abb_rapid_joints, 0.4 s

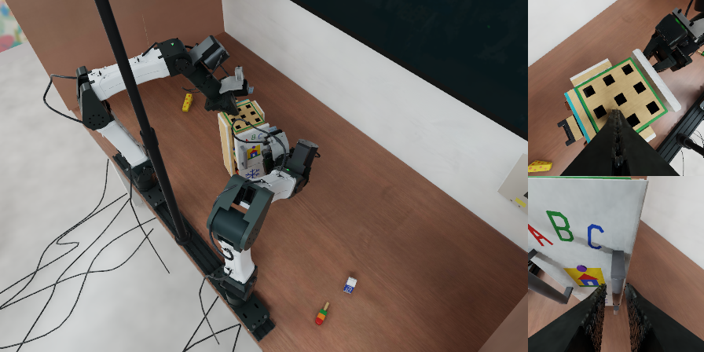R joints 18 90 49 3 -52 -32, 325 -2 181, 21 90 -38, 97 -23 1, 25. L joints -16 77 82 -65 16 23, 294 116 286, 41 -40 -82, -70 -71 0, 0. Camera -168 -549 1070, 38 44 -81, 76 -65 0
T_ROB_R: MoveAbsJ [18.0,90.1,49.2,2.6,-52.5,-32.2], vmax, fine, tool0;
T_ROB_R: g_MoveTo 24.6;
T_ROB_L: MoveAbsJ [-16.2,77.0,82.5,-64.5,15.7,23.4], vmax, fine, tool0;
T_ROB_L: g_MoveTo 0.0;

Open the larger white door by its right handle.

T_ROB_R: MoveAbsJ [18.0,90.0,49.9,1.6,-52.5,-32.2], vmax, fine, tool0;
T_ROB_R: g_MoveTo 24.4;
T_ROB_L: MoveAbsJ [-16.2,78.7,80.1,-66.1,13.4,23.5], vmax, fine, tool0;
